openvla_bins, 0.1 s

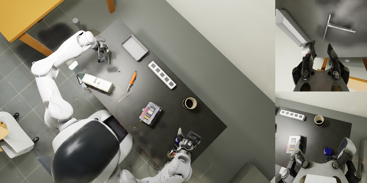R 325 263 974, 41 -60 68, 86 51 -7, 121. L -254 -322 1220, 36 7 93, -92 21 33, 37. Camera 1275, 0 -13 -99

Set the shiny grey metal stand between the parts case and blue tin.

128 128 128 128 128 128 255 130 129 133 131 126 136 76
